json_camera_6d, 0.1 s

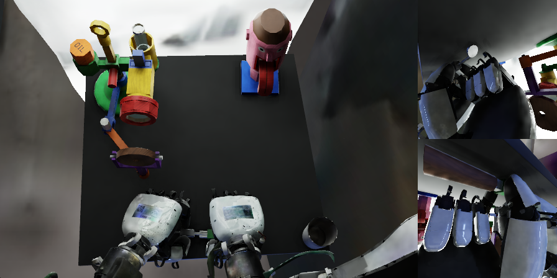R 9 187 834, -70 23 68, -8 92 -39, 16, tips 43 87 59, 44 46 65, 24 70 -1, 38 69 -17, 50 68 -32. L -45 183 832, 69 30 66, 6 -93 36, 11, tips 23 -86 73, 22 -46 75, 20 -72 15, 37 -71 4, 53 -69 -8. Camera 854, 0 -37 -93
{"right": {"position": [0.009, 0.187, 0.834], "rotation": [0.712, 0.327, 0.621, -0.077, 0.916, -0.395], "gripper": 0.016, "thumb": [0.043, 0.087, 0.059], "index": [0.044, 0.046, 0.065], "middle": [0.024, 0.070, -0.001], "ring": [0.038, 0.069, -0.017], "little": [0.050, 0.068, -0.032]}, "left": {"position": [-0.045, 0.183, 0.832], "rotation": [-0.725, 0.208, 0.656, 0.062, -0.930, 0.363], "gripper": 0.011, "thumb": [0.023, -0.086, 0.073], "index": [0.022, -0.046, 0.075], "middle": [0.020, -0.072, 0.015], "ring": [0.037, -0.071, 0.004], "little": [0.053, -0.069, -0.008]}}

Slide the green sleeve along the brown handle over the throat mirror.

{"right": {"position": [0.001, 0.186, 0.831], "rotation": [0.708, 0.320, 0.629, -0.071, 0.919, -0.388], "gripper": 0.000, "thumb": [0.043, 0.087, 0.059], "index": [0.044, 0.046, 0.065], "middle": [0.024, 0.070, -0.001], "ring": [0.038, 0.069, -0.017], "little": [0.050, 0.068, -0.032]}, "left": {"position": [-0.045, 0.178, 0.831], "rotation": [-0.720, 0.203, 0.664, 0.071, -0.930, 0.360], "gripper": 0.000, "thumb": [0.023, -0.086, 0.073], "index": [0.022, -0.046, 0.075], "middle": [0.020, -0.072, 0.015], "ring": [0.037, -0.071, 0.004], "little": [0.053, -0.069, -0.008]}}
